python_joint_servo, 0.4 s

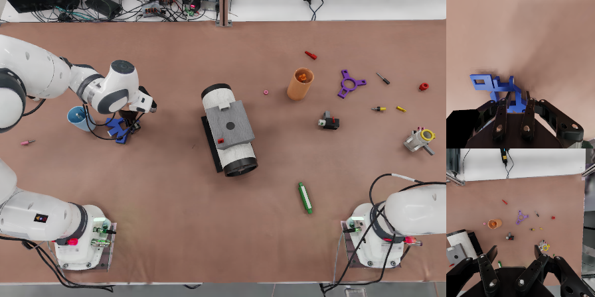R joints 2 -2 -4 -87 -1 87 3, 546 -538 513, 1 -2 -100, -4 -100 2, 85. L joints -13 18 -9 -141 21 144 15, 391 407 20, -14 22 -96, -81 -59 -2, 36. Camera -87 14 1038, 35 0 -94, -1 -100 0
right.servo_j([0.042, -0.042, -0.062, -1.523, -0.011, 1.515, 0.045])
right.gripper.move(0.085)
left.servo_j([-0.219, 0.309, -0.150, -2.457, 0.366, 2.520, 0.258])
left.gripper.move(0.036)

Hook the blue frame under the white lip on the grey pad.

left.servo_j([-0.202, 0.301, -0.149, -2.468, 0.351, 2.533, 0.267])
